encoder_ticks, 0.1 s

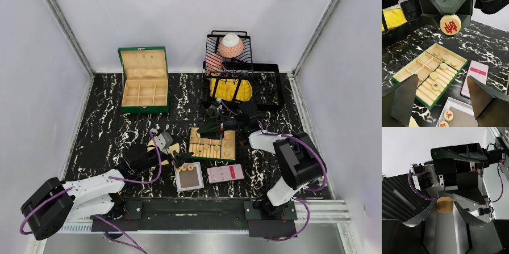R joints 21 94 41 55 -74 105, 233 -29 233, -10 99 0, -23 -2 -97, 25. L joints -47 61 16 46 13 -5, 205 26 181, 50 -86 0, -86 -50 8, 72. Camera -163 -6 950, 51 1 -86, 0 -100 -1
2292,3117,2510,2675,1202,3244,25,1508,2747,2225,2572,2196,1988,72

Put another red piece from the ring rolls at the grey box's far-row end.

2293,3128,2518,2692,1196,3256,14,1495,2913,2237,2947,2167,1858,72
